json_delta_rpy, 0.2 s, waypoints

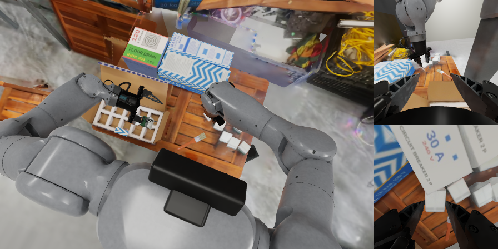R 336 13 65, 0 0 -100, -57 -82 0, 41. L 239 203 173, 13 -91 -40, -99 -10 -11, 70. Camera 71 18 1021, 19 7 -98, 38 -92 1

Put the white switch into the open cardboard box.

{"right": {"position": {"x": 1.2, "y": 0.1, "z": 5.0}, "rotation": {"roll": 0.2, "pitch": -0.1, "yaw": -0.1}, "grip": 0.00}, "left": {"position": {"x": 2.4, "y": -6.8, "z": 3.6}, "rotation": {"roll": -2.0, "pitch": -0.7, "yaw": 0.0}, "grip": 0.85}}
